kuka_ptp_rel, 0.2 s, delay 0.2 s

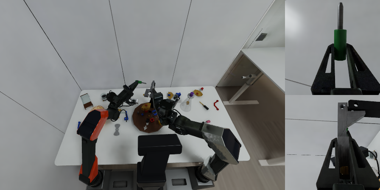R joints 54 99 -74 -22 -42 87, 360 -44 299, 97 21 -8, -5 -10 -99, 14. L joints -24 121 -67 -75 -24 93, 467 51 269, 61 -72 33, 35 -13 -93, 15. Camera -75 21 831, 62 0 -79, -3 -100 -2

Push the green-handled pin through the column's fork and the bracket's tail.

R: PTP_REL {A1 -0.10, A2 0.01, A3 0.90, A4 -0.82, A5 0.10, A6 -0.01}
R: GRIP(0.0)
L: GRIP(0.0)
